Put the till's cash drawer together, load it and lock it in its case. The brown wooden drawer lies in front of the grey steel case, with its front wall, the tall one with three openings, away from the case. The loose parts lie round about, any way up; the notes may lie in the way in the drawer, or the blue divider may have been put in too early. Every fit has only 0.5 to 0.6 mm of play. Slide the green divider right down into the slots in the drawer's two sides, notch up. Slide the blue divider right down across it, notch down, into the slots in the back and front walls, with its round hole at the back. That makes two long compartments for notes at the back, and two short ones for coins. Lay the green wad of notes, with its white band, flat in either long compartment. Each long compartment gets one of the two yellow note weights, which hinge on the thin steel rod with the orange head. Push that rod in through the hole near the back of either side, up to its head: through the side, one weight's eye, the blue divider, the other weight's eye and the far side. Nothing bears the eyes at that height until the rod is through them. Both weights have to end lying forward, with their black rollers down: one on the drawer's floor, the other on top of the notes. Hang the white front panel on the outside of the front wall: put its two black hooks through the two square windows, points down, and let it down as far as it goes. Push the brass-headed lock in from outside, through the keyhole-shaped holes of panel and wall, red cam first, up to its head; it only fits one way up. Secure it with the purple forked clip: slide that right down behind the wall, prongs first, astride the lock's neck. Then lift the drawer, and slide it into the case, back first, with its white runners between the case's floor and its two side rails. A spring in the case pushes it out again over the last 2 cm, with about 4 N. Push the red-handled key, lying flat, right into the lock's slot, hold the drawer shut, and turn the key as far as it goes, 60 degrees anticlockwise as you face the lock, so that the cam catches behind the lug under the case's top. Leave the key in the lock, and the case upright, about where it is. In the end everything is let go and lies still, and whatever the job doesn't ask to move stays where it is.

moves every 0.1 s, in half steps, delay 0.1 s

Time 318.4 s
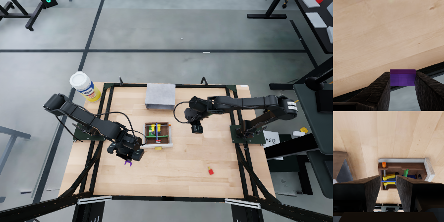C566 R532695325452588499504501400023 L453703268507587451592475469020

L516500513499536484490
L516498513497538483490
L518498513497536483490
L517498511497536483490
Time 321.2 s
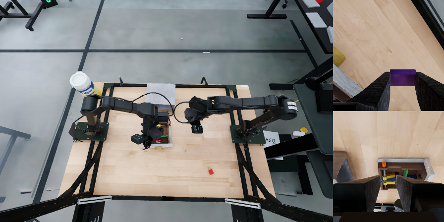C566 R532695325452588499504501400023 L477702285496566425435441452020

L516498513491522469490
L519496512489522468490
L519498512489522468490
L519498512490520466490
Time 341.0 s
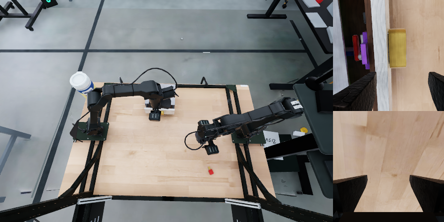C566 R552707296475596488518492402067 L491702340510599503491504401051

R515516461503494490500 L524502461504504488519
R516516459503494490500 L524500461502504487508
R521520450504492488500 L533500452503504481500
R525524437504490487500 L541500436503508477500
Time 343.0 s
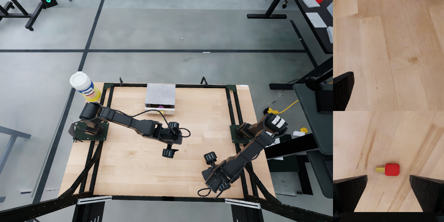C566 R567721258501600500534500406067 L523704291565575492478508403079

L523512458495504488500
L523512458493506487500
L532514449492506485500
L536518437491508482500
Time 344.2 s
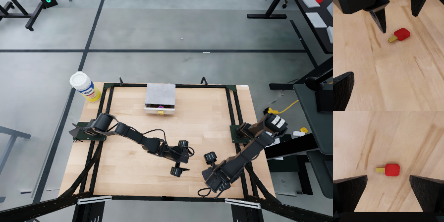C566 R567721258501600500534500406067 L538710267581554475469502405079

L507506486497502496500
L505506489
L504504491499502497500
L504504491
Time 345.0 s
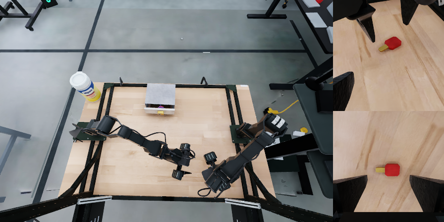C566 R567721258501600500534500406067 L541710263583549472467501405079

L498504499
hold
hold
hold
L498504499
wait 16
R500516500
R499530502
R499534502
R498526499
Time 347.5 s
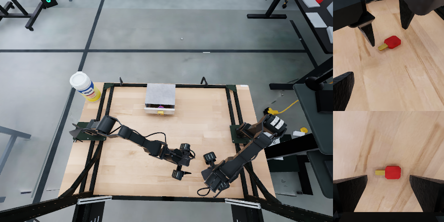C566 R567725259501600500534500406067 L541711263582549472467501405079

R500522500
R500520500
R500512500
R500504500
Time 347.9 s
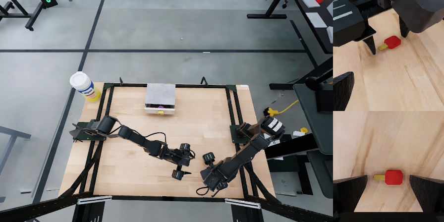C566 R567729259501600500534500406067 L541711263582549472467501405079

R500500500502500501460
R499502502502500501460
R500500500500500500460
R502500501500500500460
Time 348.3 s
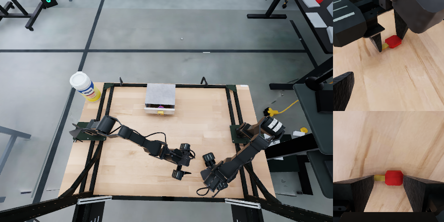C566 R567729258501600501534500406044 L541711263582549472467501405079

R500500500500500500460
R498500499500500500460
R500484500
R500464500
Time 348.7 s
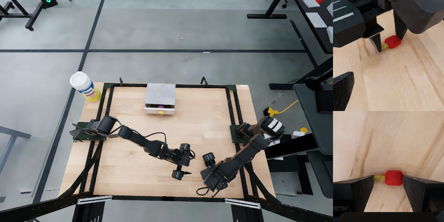C566 R567729258501600500534500406044 L541711262582549472467501405079

R498458499
R498460499
R500478500
R500490500
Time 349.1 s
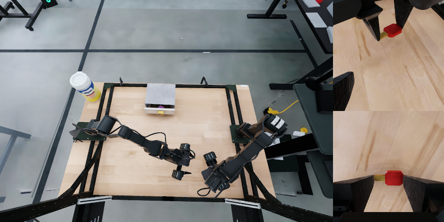C566 R567722259501600501534500406044 L541711263582549472467501405079

hold
hold
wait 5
L492498503490492502467
L485494508481486502467
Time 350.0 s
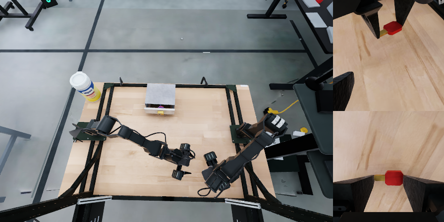C566 R567721259501600501534500406044 L541711263582549472468500405074

L481494515474480503478
L479492519471478504495
L478490518469476504500
L476490517469476504500
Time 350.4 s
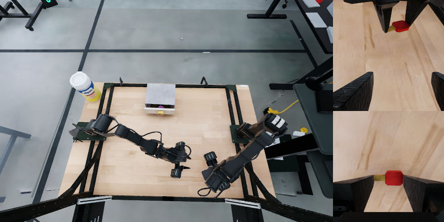C566 R567721259501600501534500406044 L537710265585547476482482403047

L476490517468476502500
L478492518468478502500
R484494510496508509490 L478494518468478502500
R468488520490514520490 L479492516468478502500
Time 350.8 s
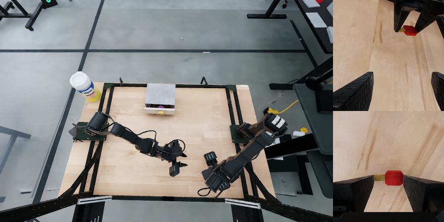C566 R567721259500600500534500406044 L532708269588544480499461408047

R455484527487520527490 L478490518466478501500
R452484529487524527490 L476492517468478502500
R449482530487526527490 L478492518467478499500
R449480530486524529490 L478492518467480499500
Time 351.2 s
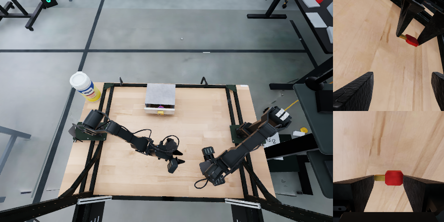C566 R558718265483598493520497402044 L527706272590541485513442420047

R452480529486524529490 L476492517467480499500
R453480530486524529490 L476492517467480499500
R452480529486526529490 L479490516465480498500
R452482529486526529490 L478492518465480498500
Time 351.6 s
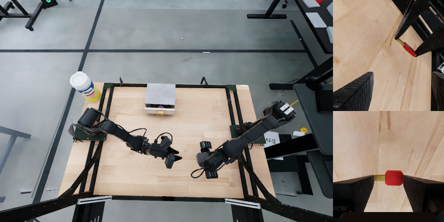C566 R549714271462592488505489401044 L523705276592538489523425438047

R453482530485526526490 L478490518465480498500
R453480530485526526490 L478492518467480499500
R453480530485526526490 L476492517465482498500
R453480530486524529490 L478492518466482496500
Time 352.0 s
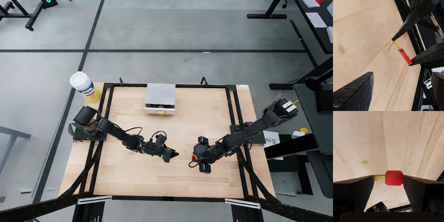C566 R540711277444582488490479403044 L518703279594535494530413461047

R453480530486524529490 L478494518466482496500
R453480530484526528490 L477492515466482496500
R455480531482526527490 L476490517464482496500
R457482532485524526490 L476492517464484496500
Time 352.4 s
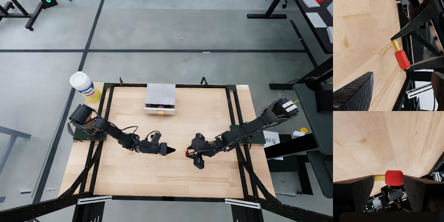C566 R531707283427568491479465409044 L514701283595532499531406487047

R455482531485524526490 L479490516465484494500
R455484531485524526490 L479490516465484494500
R456482529484526528490 L479492516465484494500
R458482530484524528490 L478492518465484494500
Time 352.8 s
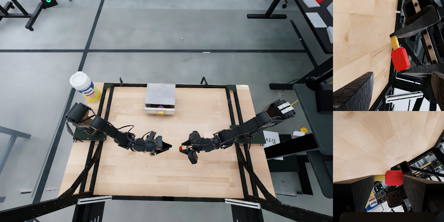C566 R523704289415552498472451417044 L509700286596528503528405513047

R458480530484524528490 L476492517463484493500
R457480532482524527490 L477490515463484493500
R456482529484524528490 L477492515465486494500
R460482527485520526490 L479492514468488493500
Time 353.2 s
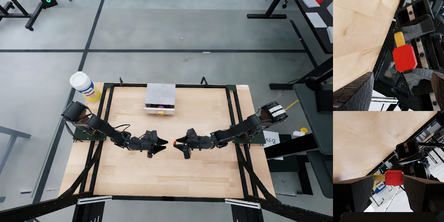C566 R515701295407536509469437429044 L505698289596525507521410539047

R475488519489514517490 L487496509478492496500
R479490514491510513490 L486496511478490496500
R480492513491510513490 L485494513476490495500
R483494512495508511490 L486494511478490496500
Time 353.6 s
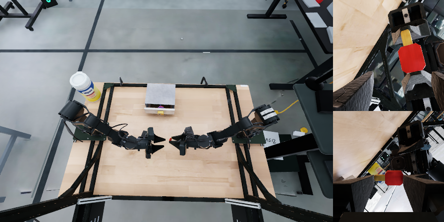C566 R509699298404525516471428437044 L501697291597524510514418556047

R491496504497504505490 L488494510480492495500
L489494508482494496500
L489496508484494496500
L492496507487494496500
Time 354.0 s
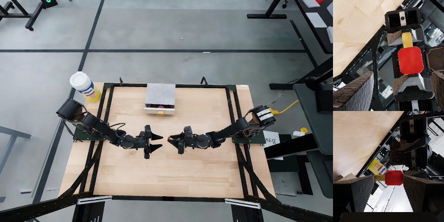C566 R508698300404522518472426439044 L499696293597522512508427567047

L493498505490496497500
L494496504490496497500
L493498505488496496500
L492498507488496496500
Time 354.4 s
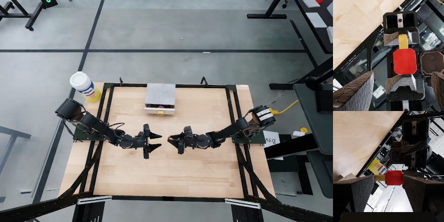C566 R508698300404522518472426439044 L498695294597521514505432573047

L496498504492498498500
hold
hold
hold
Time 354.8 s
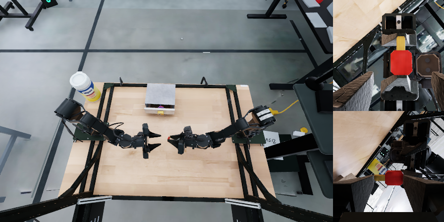C566 R508698299404522518472426439044 L497695295597521514503435576047

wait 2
L519502503
L534502504
L536500504
L528500503
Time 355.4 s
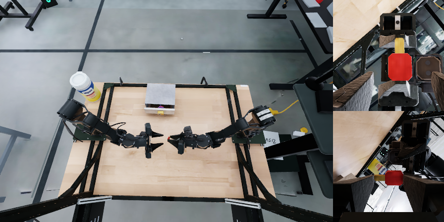C566 R507698299404522518472426439044 L501695295597521514502435576047

L521504502
L519504503
L515502501
L513500500
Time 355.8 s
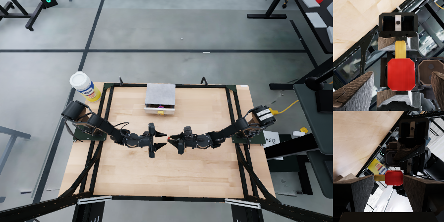C566 R507698299404522518472426439044 L505696296597521514502435576047

L511502501
L511502501
L511502501
L511502501
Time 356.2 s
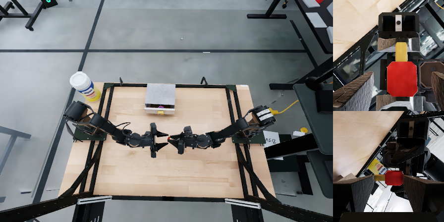C566 R507698299404522518472426439044 L507696296597521515502435576047

L506500501
hold
hold
L502500501500500500460
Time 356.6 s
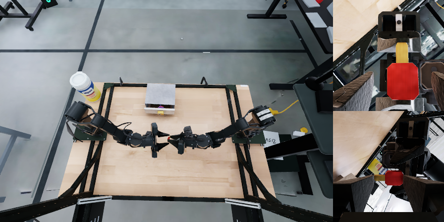C566 R507698299404522518472426439044 L508696296597521514503435576047

L502500501500500500460
L499500502500498500467
L500500500500500500478
L501500498500500500478
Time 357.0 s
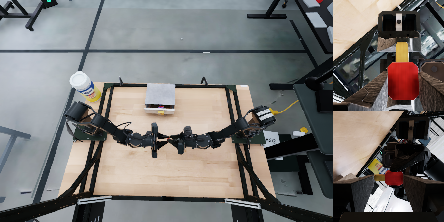C566 R507698300404522518472426439044 L508696296597521514503435576023

L500500500500500500478
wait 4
R500500500500500500516
R500500500500500500516
R502500501500500500514
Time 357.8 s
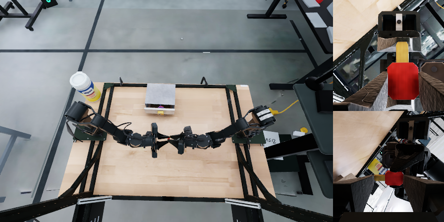C566 R507698299404522518472426439051 L508696296597521514503435576023

hold
hold
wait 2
R521494493
R545492491
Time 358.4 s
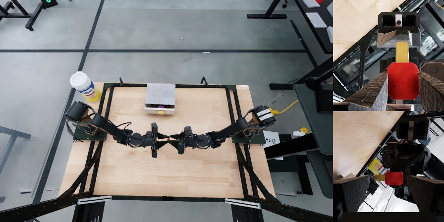C566 R508698299404521518472426439059 L508696296597521514503435576023

R552492490
R547494490
R527496496 L498504508507498508490
R510500498 L495508515514498516490
